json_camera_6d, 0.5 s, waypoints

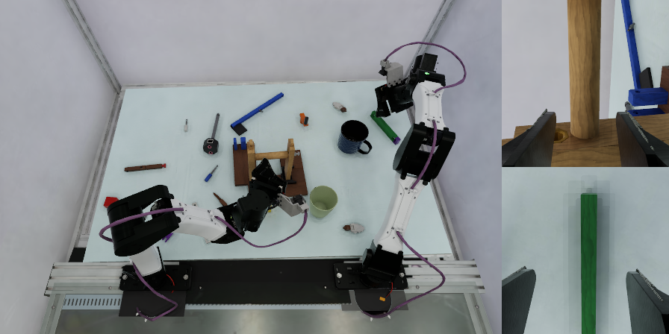R 468 -199 1115, -22 -4 97, 90 -38 19, 55. L 47 2 926, 45 -70 56, 4 64 77, 37. Camera 961, -3 -50 -87
{"right": {"position": [0.468, -0.199, 1.115], "rotation": [-0.366, -0.923, -0.118, 0.904, -0.383, 0.189], "gripper": 0.055}, "left": {"position": [0.047, 0.002, 0.926], "rotation": [0.892, 0.323, -0.318, 0.041, 0.641, 0.766], "gripper": 0.037}}

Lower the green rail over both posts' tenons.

{"right": {"position": [0.471, -0.196, 1.119], "rotation": [-0.360, -0.922, -0.139, 0.904, -0.382, 0.190], "gripper": 0.056}, "left": {"position": [0.047, 0.002, 0.926], "rotation": [0.891, 0.321, -0.320, 0.044, 0.641, 0.766], "gripper": 0.037}}
